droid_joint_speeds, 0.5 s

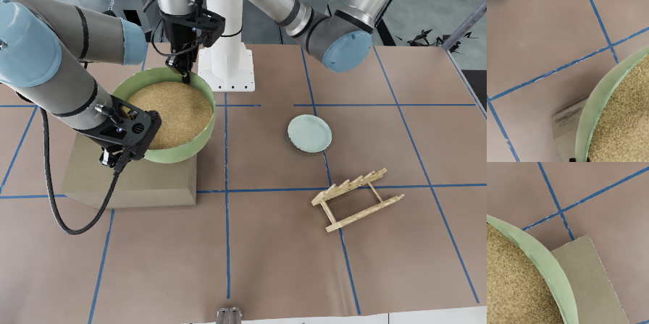R joints 61 -37 93 -122 133 -28, 603 -205 335, -10 6 -99, 91 -41 -12, 10. L joints -26 -162 -98 -59 -102 -139, 372 -109 333, 11 -6 -99, 90 -41 13, 10. Camera 857 -2 808, -42 7 -91, 5 100 5

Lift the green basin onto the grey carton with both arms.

[0.05, -0.08, 0.04, -0.01, 0.02, -0.07, 1.00, 0.02, -0.10, 0.16, -0.06, 0.02, -0.01, 1.00]
